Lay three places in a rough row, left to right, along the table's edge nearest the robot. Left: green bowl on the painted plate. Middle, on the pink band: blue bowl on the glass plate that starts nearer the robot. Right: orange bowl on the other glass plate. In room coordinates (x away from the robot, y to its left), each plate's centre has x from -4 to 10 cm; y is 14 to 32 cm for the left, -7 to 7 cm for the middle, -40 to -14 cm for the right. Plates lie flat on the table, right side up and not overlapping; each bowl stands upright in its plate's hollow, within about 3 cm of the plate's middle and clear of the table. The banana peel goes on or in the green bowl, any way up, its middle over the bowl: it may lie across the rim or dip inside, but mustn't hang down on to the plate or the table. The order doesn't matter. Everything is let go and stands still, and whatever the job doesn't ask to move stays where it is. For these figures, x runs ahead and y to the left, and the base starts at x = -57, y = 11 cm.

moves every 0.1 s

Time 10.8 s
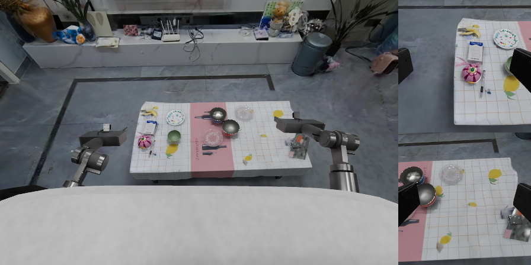C560 R607700386499568573600502499094e612657250 L395708374499567574600500502094e391659237 E500560

B504498498
R498498501 L499501498 B509496496
R497498501 L499501498 B513494495
R498499500 B516492494
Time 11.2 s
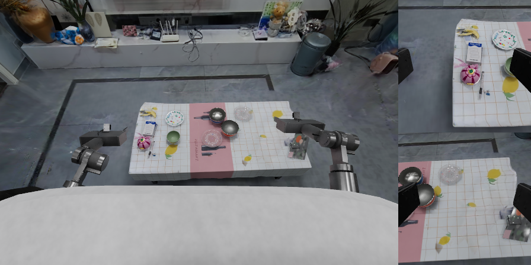C559 R609700388500569573600502498094e613656252 L397708379500567574600500501094e392659241 E500560

B517492493
B517491493
B517491493
B517491493
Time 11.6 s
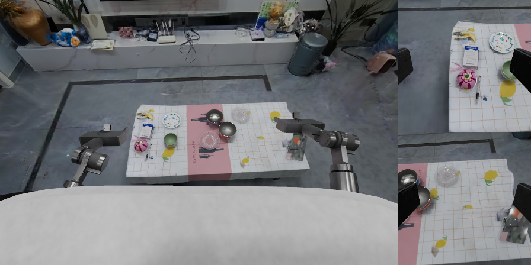C559 R612698385500569573600502498094e616655249 L400707376500567574600500501094e395657238 E500560

B517491493
B517492493
B517492493
B517492493
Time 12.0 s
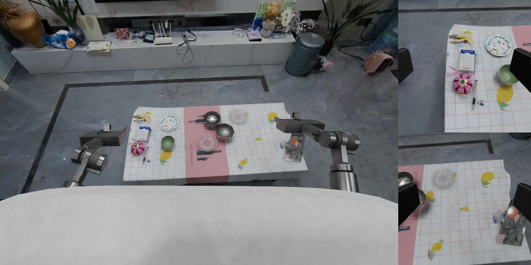C559 R608697387500569573600502498094e612653251 L396705378500567574600500501094e391655241 E500560

B517491493
B517491494
B517491494
B517491493
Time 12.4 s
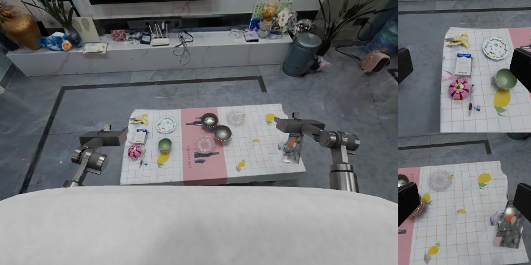C559 R608695391499569573600502499094e613651255 L396703379499567574600500502094e392654241 E500560

B516491493
B516491493
B516492493
B517492493
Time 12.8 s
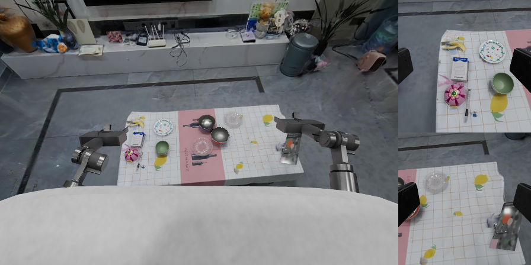C559 R612700386500569573600502498094e616657250 L400709377500567574600500501094e394659239 E500560

B517492493
B517491493
B517491493
B517491493
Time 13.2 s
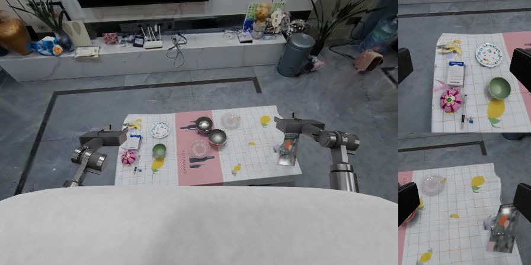C559 R609696387500569573600502497094e611652251 L396704379500567574600500500094e390655241 E500560

B517492494
B517492493
B517492493
B517491493
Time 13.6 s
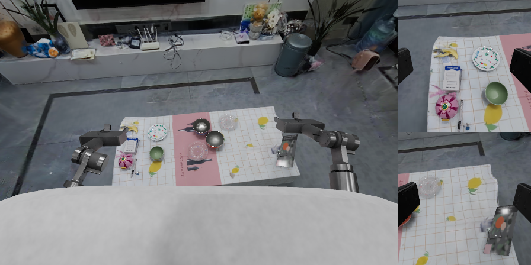C559 R614698387500569573600502498094e618655251 L402707378500567574600500501094e396657240 E500560

B517491493
B517491493
B517491494
B517492493
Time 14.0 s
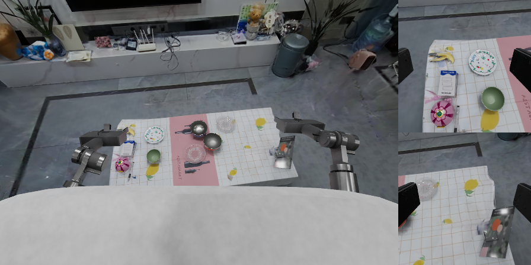C559 R609697388500569573600502497094e612653251 L397705379500567574600500500094e391655241 E500560

B517492493
B517492493
B517491493
B517491493
